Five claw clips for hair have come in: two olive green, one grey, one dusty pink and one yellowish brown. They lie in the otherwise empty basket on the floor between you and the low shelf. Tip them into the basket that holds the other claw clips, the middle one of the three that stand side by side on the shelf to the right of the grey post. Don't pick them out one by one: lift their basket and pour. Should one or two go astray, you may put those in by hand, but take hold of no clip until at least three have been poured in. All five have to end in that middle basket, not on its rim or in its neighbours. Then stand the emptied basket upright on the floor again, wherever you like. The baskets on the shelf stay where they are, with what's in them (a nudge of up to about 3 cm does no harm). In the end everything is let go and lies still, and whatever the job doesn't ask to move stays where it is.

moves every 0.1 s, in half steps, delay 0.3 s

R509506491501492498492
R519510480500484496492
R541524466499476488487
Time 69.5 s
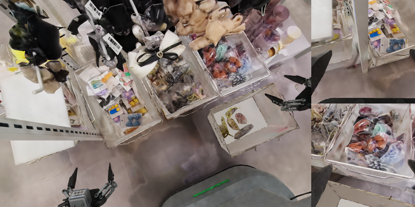C578 R601642298447557563576498565102e665595163 L450643231487557581599502515101e513599096

R551530458500470487491
R560540449501464485487
R565542445502460483490
R567546444500458482486e541444526
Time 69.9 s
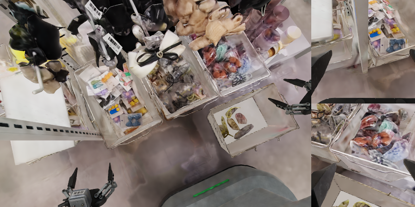C578 R605644293441558556566495575091e669589164 L450643231487557581599502515101e513599096

R567546444500458482491e540452533
R564548442500458482487
R562548441500458482491
R557550441499458484486
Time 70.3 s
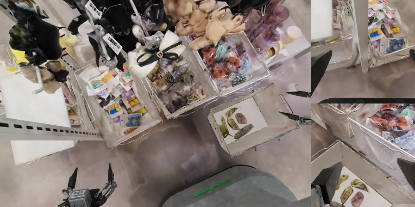C578 R615652282433564537539487591076e676579168 L450643231487557581599502515101e513599096

R557552443499458484491
R551558440499458484487
R546562438501458485491
R535570437501458485486
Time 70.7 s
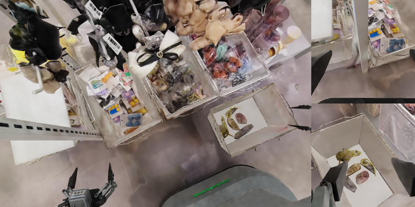C578 R626661270433572517507484598061e682573174 L450643231487557581599502515101e513599096

R527576440498460486490
R505574453498470490494
R490570466501480494500
R479554479501488498500
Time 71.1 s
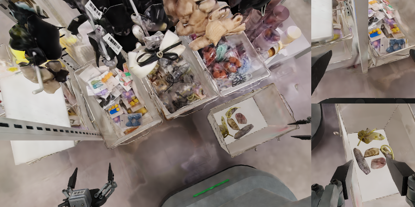C578 R635676256441580495471485594044e685573181 L450643231487557581599502515101e513599096

R477538489
R487520498
R496508500
hold
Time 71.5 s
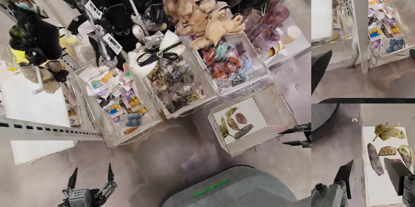C578 R633687251444582490462485591043e686576184 L450643231487557581599502515101e513599096

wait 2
R489520499
R479538498
R465552494
R460560492
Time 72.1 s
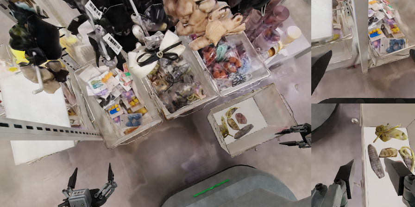C578 R632689251444582490461485591043e685578184 L450643231487557581599502515101e513599096

R456560490e493536519
R458556491e494532522
R469548491
R472540493
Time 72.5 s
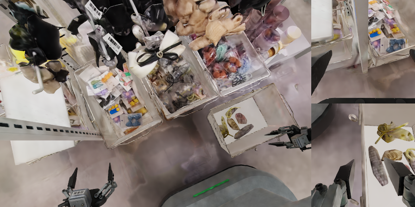C578 R624701250444582490462485591043e683586186 L450643231487557581599502515101e513599096

R481524498
R487514498
R496506500501500498460
R498502499499500497460e505496509
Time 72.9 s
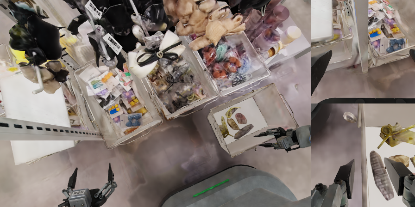C578 R620708248444582489461485591043e682590189 L450643231487557581599502515101e513599096

R497498501500500500469e505494509
R498498499499498502489
hold
hold
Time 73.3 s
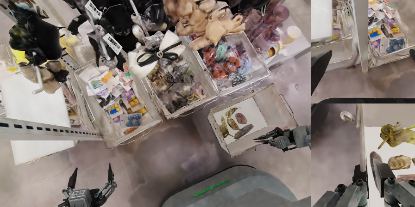C578 R619710248445583490462486591007e682591189 L450643231487557581599502515101e513599096

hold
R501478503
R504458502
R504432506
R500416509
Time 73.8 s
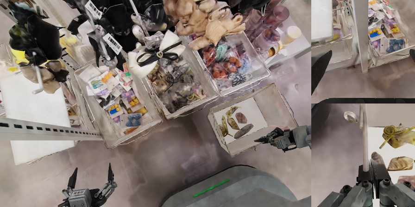C578 R619709248444582489462487591003e683589189 L450643231487557581599502515101e513599096

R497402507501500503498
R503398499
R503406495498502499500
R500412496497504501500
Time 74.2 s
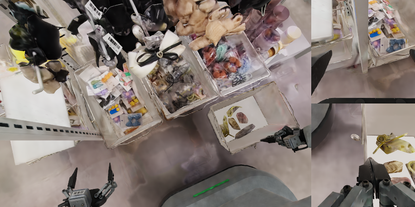C578 R619693249442581489462485591000e685581187 L450643231487557581599502515101e513599096

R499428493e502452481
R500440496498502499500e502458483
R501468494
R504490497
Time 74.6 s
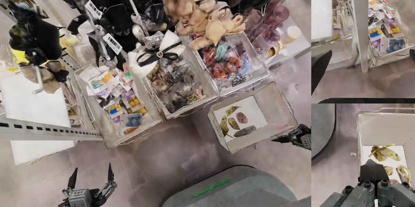C578 R618675249441580490465486592000e686571183 L450643231487557581599502515101e513599096

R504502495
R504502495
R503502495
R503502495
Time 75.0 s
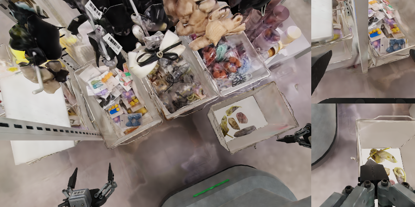C578 R618671249441580489465486592000e687568182 L450643231487557581599502515101e513599096

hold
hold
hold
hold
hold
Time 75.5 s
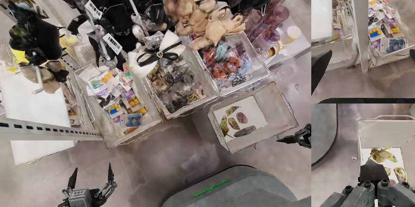C578 R618671248441580489465487593000e687568182 L450643231487557581599502515101e513599096

R513520504501500498540
R526540510501500498540
R534560517503498499535
R536572517503498499515
R526582515501498498500
R518588513
R498584508503500499500
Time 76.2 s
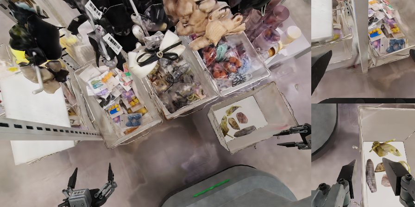C578 R624682250443581489463486592041e687572185 L450643231487557581599502515101e513599096

R486580502
R471566499e494542526
R470558499e494536526
R474542499
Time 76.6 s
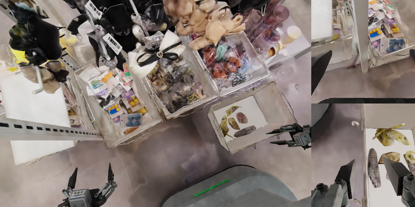C578 R626696251444582490462486591041e687579190 L450643231487557581599502515101e513599096

R479532498
R486520502
R492512503
R497506505500500500460
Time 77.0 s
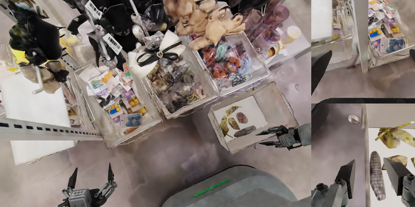C578 R620707250444582490462486591041e685586194 L450643231487557581599502515101e513599096

R500504504500500500460
R501502503500500500470
R501500503500500500490
hold
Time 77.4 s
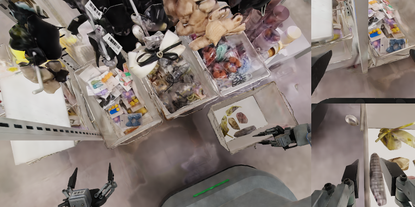C578 R619709250444582490462486591010e685588194 L450643231487557581599502515101e513599096

hold
hold
R504480502
R504462500
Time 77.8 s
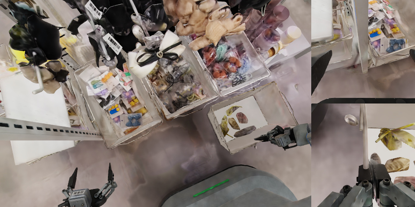C578 R619709250444582489462486591003e685588194 L450643231487557581599502515101e513599096

R500434500
R492414503
R489398499503500504498
R487392498502500505498
R487396496502502505498e507436472
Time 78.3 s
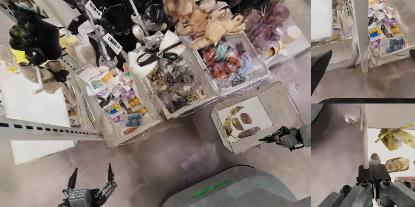C578 R621701249444582489463487592003e686582192 L450643231487557581599502515101e513599096

R487406498500502504498e502442472
R489420495
R488432497501502503498
R490458502
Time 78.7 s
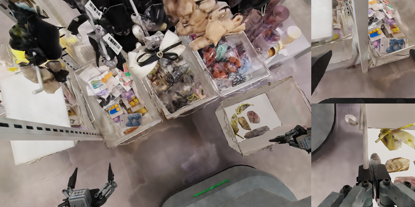C578 R620680248442581489465488593003e688569186 L450643231487557581599502515101e513599096

R492482503
R494494504
R493494501
R493494501
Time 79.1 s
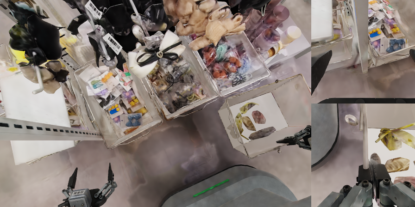C578 R619672247442581489466488593003e687565183 L450643231487557581599502515101e513599096

R493494501
R494494504
R496496503
R497498501
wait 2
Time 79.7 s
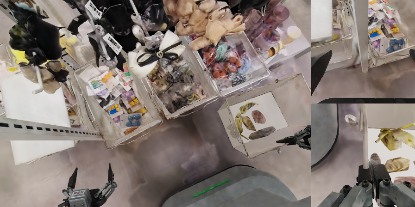C578 R618672247441580490466487593003e687564182 L450643231487557581599502515101e513599096

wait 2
R496476498
R494454499497500501498
R493426497495504502498
R495412493493510501498
R495396488491514500498
R490386488490518502498
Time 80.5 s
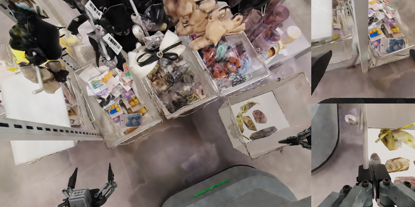C578 R617663247440579489468489594003e686561179 L450643231487557581599502515101e513599096

R480384495488524503498
R472388498484528506498
R462404506482528509498
R456418512480530513498
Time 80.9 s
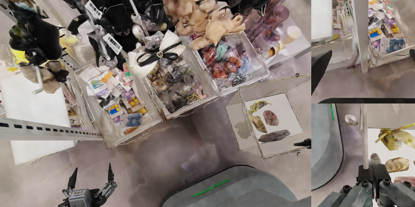C578 R613640245436576491482496598003e682553171 L450643231487557581599502515101e513599096

R453436519480532515498
R454448522479532516498
R454460526480530519498
R455464529478528523498
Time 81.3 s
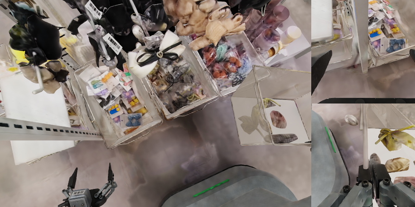C578 R604623248427569497504509599003e679550166 L450643231487557581599502515101e513599096

R453470528479526525498
R453474528480524528498e502546501
R453476528481524531498e502550501
R449474531482522533498
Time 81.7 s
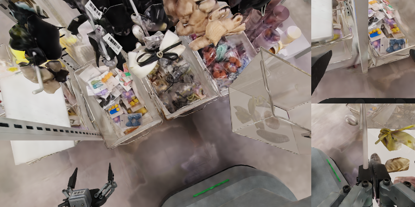C578 R595615253419559503521524595003e679551166 L450643231487557581599502515101e513599096

R450480529481520535498
R448480528483518536498
R444482528480516537498
R439484528480516537498
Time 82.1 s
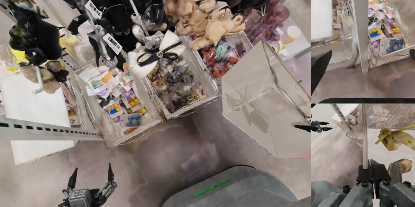C578 R586611260410541512530541586003e680559167 L450643231487557581599502515101e513599096

R430490521475512537498
R422490518474508536498e521552557
R407494513469502532498e524556578
R399500507466498528498
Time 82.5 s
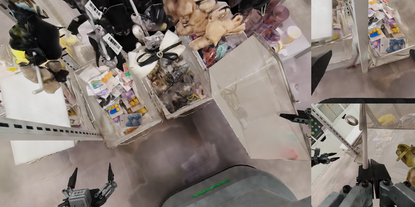C578 R575608267404521521529559575003e681569172 L450643231487557581599502515101e513599096

R386502500463494522498
R380500500463492517498
R376490500469490509498
R373478501471488504498
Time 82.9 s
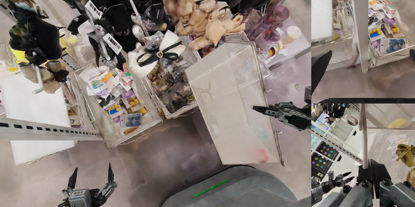C578 R554609272403506522518582555003e684583189 L450643231487557581599502515101e513599096

R374464499478490500498e461588635
R372454493480490499498e438596628
R378456509480498504498
R380458524480506510498
